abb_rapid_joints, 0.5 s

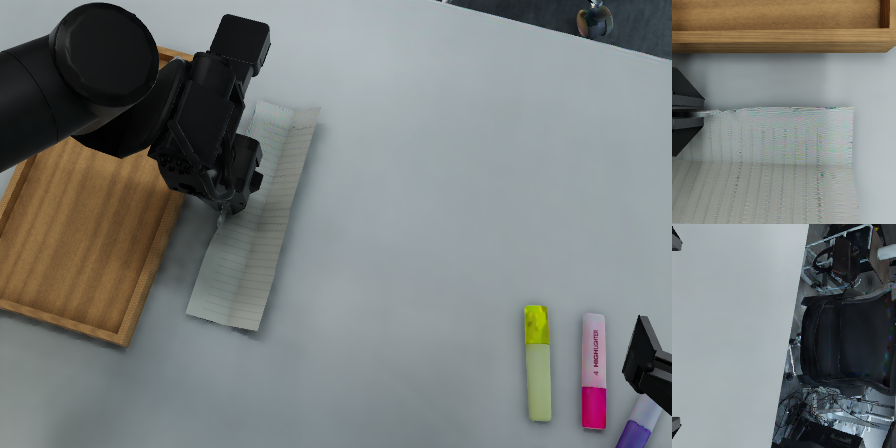R joints 22 -10 -9 -161 -20 80 0, 353 -213 212, 79 16 -59, 19 -98 -2, 107. L joints -63 42 -84 -75 131 53 56, 430 220 24, 0 1 -100, -6 -100 -1, 9. Camera 171 44 834, 30 7 -95, 21 -98 0
T_ROB_R: MoveAbsJ [22.1,-9.8,-8.6,-160.8,-20.0,80.0,-0.4], vmax, fine, tool0;
T_ROB_R: g_MoveTo 106.6;
T_ROB_L: MoveAbsJ [-62.8,42.1,-83.8,-75.0,130.8,52.8,55.8], vmax, fine, tool0;
T_ROB_L: g_MoveTo 8.8;

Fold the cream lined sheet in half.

T_ROB_L: MoveAbsJ [-62.6,41.1,-83.7,-75.5,131.7,51.7,57.2], vmax, fine, tool0;
T_ROB_L: g_MoveTo 0.0;
